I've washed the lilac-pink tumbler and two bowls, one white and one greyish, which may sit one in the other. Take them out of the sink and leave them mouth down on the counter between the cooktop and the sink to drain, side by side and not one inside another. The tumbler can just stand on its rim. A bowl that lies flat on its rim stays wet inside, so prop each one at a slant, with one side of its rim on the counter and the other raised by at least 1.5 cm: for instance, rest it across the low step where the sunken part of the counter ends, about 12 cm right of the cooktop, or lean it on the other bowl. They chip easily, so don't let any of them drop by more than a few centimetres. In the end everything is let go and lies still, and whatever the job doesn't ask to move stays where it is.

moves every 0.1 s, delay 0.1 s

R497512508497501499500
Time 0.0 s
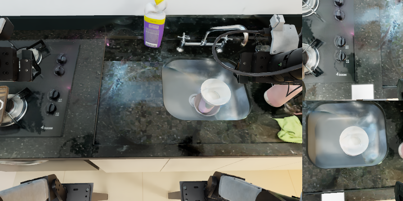C562 R572597330500588548600500500098 L423602328502588547600497502098

R494525516493502497500
R492534520490503497500
R495540520489505496489
R497539519490506495489
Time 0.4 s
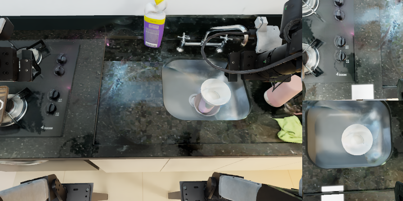C562 R568604335500591542600499501096 L423602328502588547600497502098

R498538517491505495494
R498539517491505495485
R498540516491505494485
R497539516491505494493
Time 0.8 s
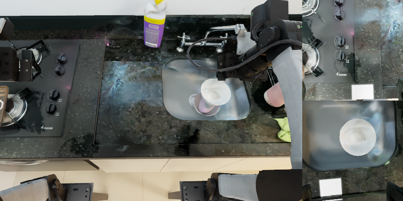C562 R566617341505594533600495498077 L423602328502588547600497502098

R497540516490505494484
R498540516490505494485
R497540516491505495493
R497540515491505495485
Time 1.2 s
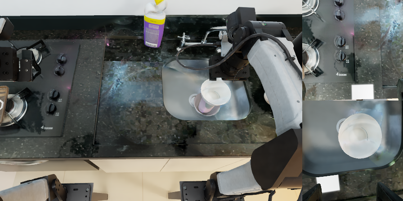C562 R564630347511597522599490496059 L423602328502588547600497502098

R497541515491504494485
R497540515491504494492
R497539516491504494489
R498537518493504494489
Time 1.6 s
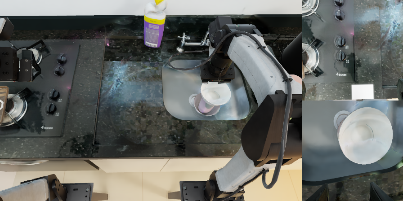C562 R562644351515598510599485494042 L423602328502588547600497502098

R498531521495503494495
R499518517498502495500
R499513516499502496500
R499511515500502496500
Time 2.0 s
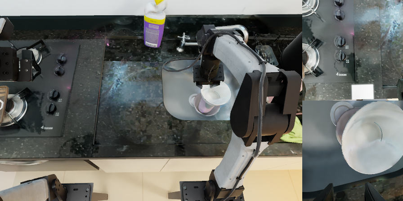C562 R561656354520598500598481493034 L423602328502588547600497502098

R499513514500502496500
R499513512499501496500
R499510512500501497500
R500507512500501497500
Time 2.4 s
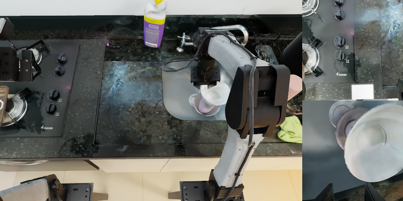C562 R561661356521598497597478492034 L423602328502588547600497502098

R500506510501501497500
R499506510501500497500
R499506509500500497500
R499506510
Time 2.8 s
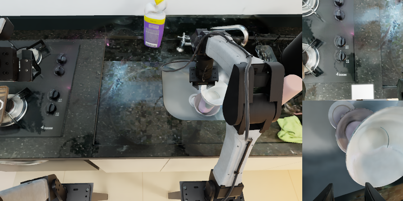C562 R561663357522597495597477492034 L423602328502588547600497502098

R499504509
R500501508
R500499508502500498500
R500498508502500498500
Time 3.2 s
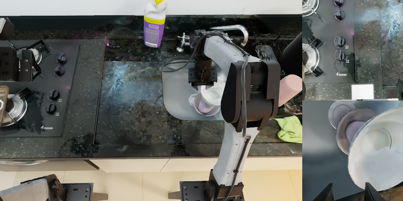C562 R561665358523597494597477492034 L423602328502588547600497502098

R500499508
R500499507
R500500505
R500500503
R500499502
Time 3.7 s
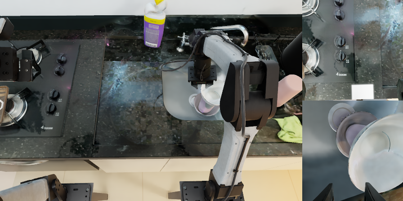C562 R561665359524597495597476491034 L423602328502588547600497502098

hold
hold
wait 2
R502509501
R505519501
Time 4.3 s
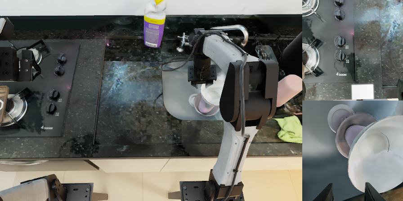C562 R561665360524597496597475491034 L423602328502588547600497502098

R508526498
R511531490495500499500
R511530487494499499500
R511527486495499500500
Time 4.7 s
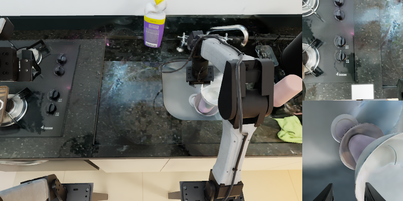C562 R561671363524597500597476490034 L423602328502588547600497502098

R510519487495499500500
R509512487495499500500
R507508488495499500500
R506507488495500500500
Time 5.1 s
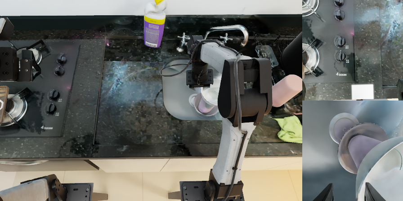C562 R562674363524597499597476491034 L423602328502588547600496502098

R506507488496500500466
R506507489496500500466
R504506490496500500488
R500505493497500502500
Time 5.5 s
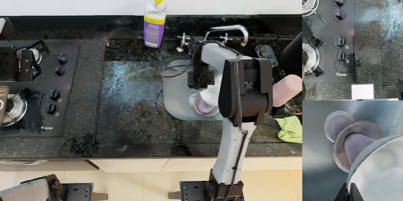C562 R564675362526596498596473491005 L423602328502588547600496502098

R498505493497500502500
R498505494498500502500
R498504495
R498504495
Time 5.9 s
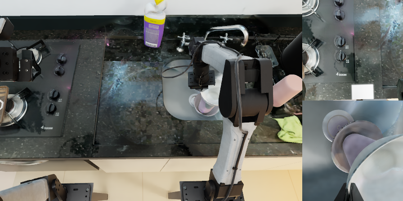C562 R564675362527596498596473492005 L423602328502588547600496502098

R497499495498501502496
R497493496
R497479497
R497464499
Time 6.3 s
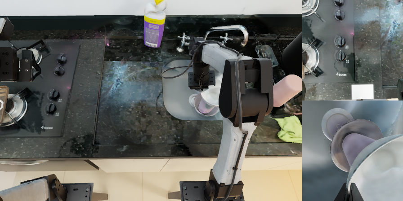C562 R564675360527596495596472493005 L423602328502588547600496502098

R497466507504501502496
R499469518509501501496
R501471521511501499496
R501471520511500499496
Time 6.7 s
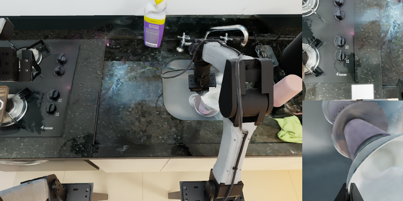C562 R563674356524596487597475495005 L423602328502588547600496502098

R502472519510500499496
R502472519510500499496
R502474517509500498496
R502479512507500498496
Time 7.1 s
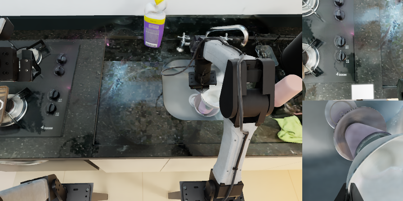C562 R563671358523597491597477493004 L423602328502588547600496502098

R503488506504500498496
R503497501
R503500499
R503501499
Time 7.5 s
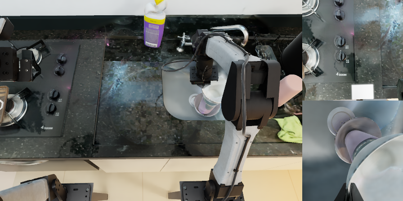C562 R563666361523597496597477492004 L423602328502588547600496502098

R502501499
R501501499
hold
hold
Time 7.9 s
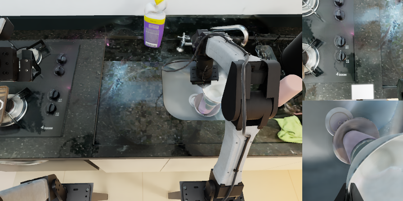C562 R563666361524597496597476492004 L423602328502588547600496502098

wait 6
R488494500501501508496
R475486501503501515496
R462481504506502523496
R453476508509502527496
